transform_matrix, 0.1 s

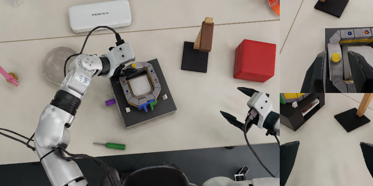R 239 -258 112, 63 63 -45, 70 -71 -1, 82. L 377 7 122, 16 -74 -66, -98 -22 1, 29. Camera 93 22 938, 24 -3 -97, -12 -99 0
right matrix: 0.330 0.701 0.632 0.239 0.311 -0.713 0.629 -0.258 0.892 -0.011 -0.453 0.112; gripper: 0.082
left matrix: 0.148 -0.976 0.158 0.377 -0.642 -0.216 -0.736 0.007 0.752 0.008 -0.659 0.122; gripper: 0.029

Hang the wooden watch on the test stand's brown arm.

right matrix: 0.328 0.702 0.632 0.240 0.311 -0.712 0.630 -0.258 0.892 -0.011 -0.452 0.112; gripper: 0.083
left matrix: 0.141 -0.976 0.164 0.378 -0.652 -0.216 -0.727 0.006 0.745 -0.005 -0.667 0.117; gripper: 0.026
